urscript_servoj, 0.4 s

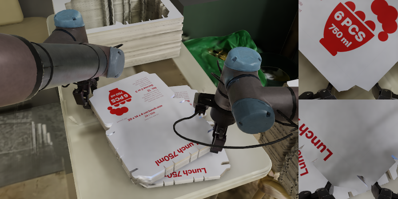R joints 92 -71 115 -135 -87 104, 515 -144 41, 1 4 -100, 98 -20 0, 71. L joints 77 -55 89 -124 -93 -91, 676 263 39, -1 -5 -100, -98 20 0, 69. Camera -6 37 734, 71 2 -71, 3 -100 0
servoj([1.5998, -1.2471, 2.0150, -2.3518, -1.5203, 1.8112]) # right
rq_move(50) # right
servoj([1.3352, -0.9638, 1.5617, -2.1671, -1.6275, -1.5942]) # left
rq_move(54) # left

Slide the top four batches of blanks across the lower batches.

servoj([1.5865, -1.2347, 2.0390, -2.3896, -1.5207, 1.8044]) # right
rq_move(51) # right
servoj([1.3419, -0.9456, 1.5572, -2.1804, -1.6226, -1.5812]) # left
rq_move(52) # left
